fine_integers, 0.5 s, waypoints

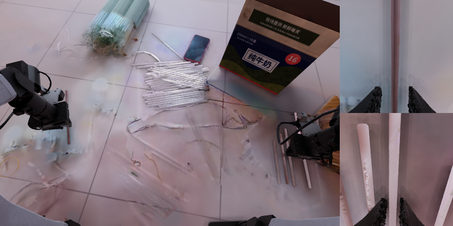R 223 -426 15, -1 0 -100, -18 -98 0, 16. L 340 344 25, 2 1 -100, 26 -97 0, 28. Camera 119 -1 570, 43 -3 -90, -3 -100 2
22255,-42622,1512,-31258,2782,186,1553,33999,34412,2474,-31112,-4051,-246,2806

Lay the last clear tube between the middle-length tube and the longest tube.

22255,-42622,1512,-31258,2782,186,1473,33714,34302,1260,-31192,-4088,325,2870
